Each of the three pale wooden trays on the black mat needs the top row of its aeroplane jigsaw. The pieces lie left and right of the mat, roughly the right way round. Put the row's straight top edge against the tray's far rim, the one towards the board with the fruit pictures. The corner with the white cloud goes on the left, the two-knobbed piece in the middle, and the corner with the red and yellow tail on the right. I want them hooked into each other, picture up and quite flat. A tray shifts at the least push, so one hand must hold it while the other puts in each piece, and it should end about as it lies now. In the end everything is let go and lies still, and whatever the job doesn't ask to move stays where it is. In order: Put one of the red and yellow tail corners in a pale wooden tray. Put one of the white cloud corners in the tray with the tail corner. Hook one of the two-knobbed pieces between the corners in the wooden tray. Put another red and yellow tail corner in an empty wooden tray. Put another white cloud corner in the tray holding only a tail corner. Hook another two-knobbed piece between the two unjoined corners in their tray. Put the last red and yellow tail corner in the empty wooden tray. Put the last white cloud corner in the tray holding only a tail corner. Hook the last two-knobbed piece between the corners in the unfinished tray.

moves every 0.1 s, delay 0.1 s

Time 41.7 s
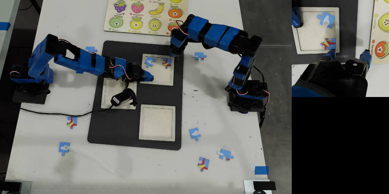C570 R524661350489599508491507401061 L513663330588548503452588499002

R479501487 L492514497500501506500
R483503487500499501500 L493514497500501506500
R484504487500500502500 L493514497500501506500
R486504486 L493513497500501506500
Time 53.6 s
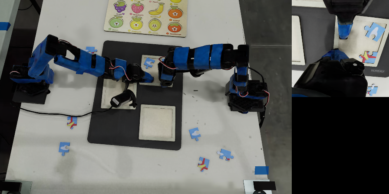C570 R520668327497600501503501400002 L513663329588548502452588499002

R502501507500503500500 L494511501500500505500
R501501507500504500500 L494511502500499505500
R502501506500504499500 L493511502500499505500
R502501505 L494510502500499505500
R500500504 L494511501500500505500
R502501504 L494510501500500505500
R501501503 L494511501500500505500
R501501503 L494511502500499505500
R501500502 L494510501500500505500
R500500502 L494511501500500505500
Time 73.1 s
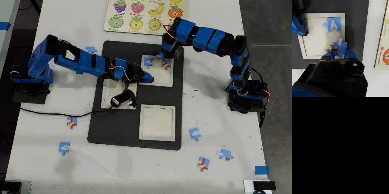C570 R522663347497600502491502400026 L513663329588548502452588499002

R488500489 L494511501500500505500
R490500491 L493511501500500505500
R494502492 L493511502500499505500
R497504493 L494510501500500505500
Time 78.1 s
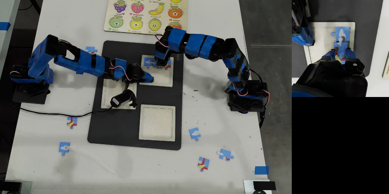C570 R518667344498600502492502400028 L513663329588548502452588499002

L493511501500500505500
L494511501500500505500
L494510501500500505500
L494511501500500505500
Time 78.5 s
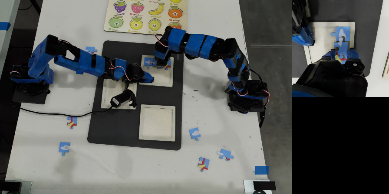C570 R518667344498600502492502400034 L513663329588548502452588499002

L494511501500500505500
R498498497500500501528 L494510502500499505500
R496497494501500502528 L494511501500500505500
R499504497500499500518 L494511501500500505500
R502511503500499499505 L494511501500500505500
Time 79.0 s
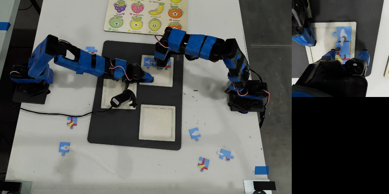C570 R518667343498600502490502400059 L513663329588548502452588499002

R502507509 L494511501500500505500
R503503512 L493511501500500505500
R503502512 L494511501500500505500
R505503511 L494510501500500505500
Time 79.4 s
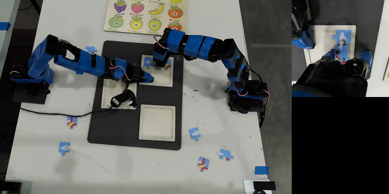C570 R516668344496600503492502400062 L513663329588548502452588499002

R502501502 L494511501500500505500
R499500494500501500500 L493511501500500505500
R496502495 L494511501500500505500
R496503497499500498500 L493511501500500505500
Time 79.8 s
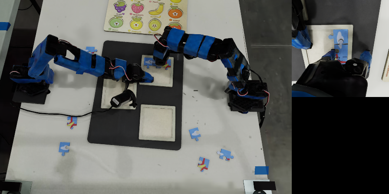C570 R517668345496600502491502400062 L513663329588548502452588499002

R498503504 L493511501500500505500
R501503510 L494511502500499505500
R503501509 L493511501500500505500
R504500506500500500500 L493511501500500505500
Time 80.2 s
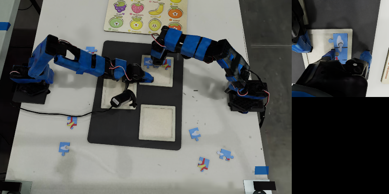C570 R515668345496600502491502400062 L513663329588548502452588499002

R505501506 L494511502500499505500
R507501506 L494511501500500505500
R504500501 L494511501500500505500
R502500496 L494511501500500505500
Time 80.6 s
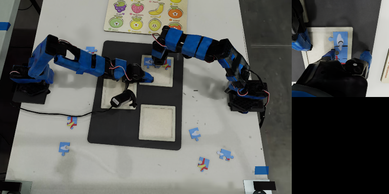C570 R516668345497600502492502400062 L513663329588548502452588499002

R500494496 L494511501500500505500
R499488499 L493511502500499505500
R499485499 L493511501500500505500
R499484499500499500500 L493511501500500505500
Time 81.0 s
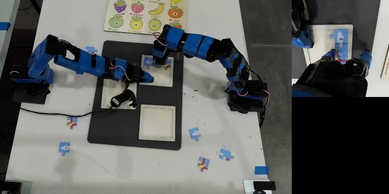C570 R517665345498600502491501400062 L513663329588548502452588499002

R499490499 L493511501500500505500
R498496499 L494511501500500505500
L494511501500500505500
L494511501500500505500
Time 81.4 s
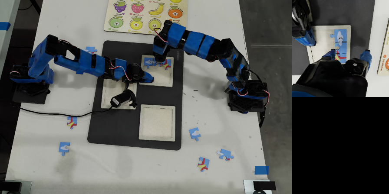C570 R516662345497600502491502400062 L513663329588548502452588499002

L494511501500500505500
L494511501500500505500
L494511501500500505500
L493511501500499505500
L494511501500500505500
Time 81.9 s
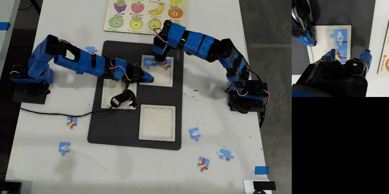C570 R516662345497600502491502400062 L513663329588548502452588499002

R510490503500500500484 L493511502500499505500
R521481506500500500484 L493511501500500505500
R520485507501501501490 L494511501500500505500
R516497507 L494510501500500505500
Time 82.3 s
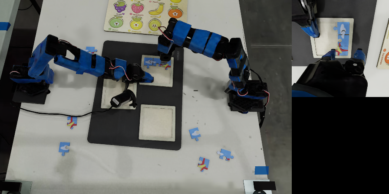C570 R521658343499600501493501400048 L513663329588548502452588499002

R513500506 L494511501500500505500
R511499506500503500500 L493512501500500505500
R510499506 L494510502500499505500
R509499506 L494511501500500505500
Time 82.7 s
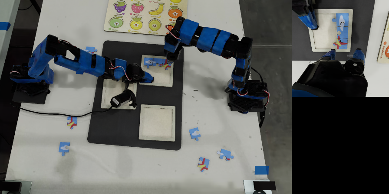C570 R525657343500600501493501400047 L513663329588548502452588499002

R509500507 L493511501500500505500
R509500506 L493511501500500505500
R507500505500502500500 L494511501500500505500
R504499506 L494511502500499505500
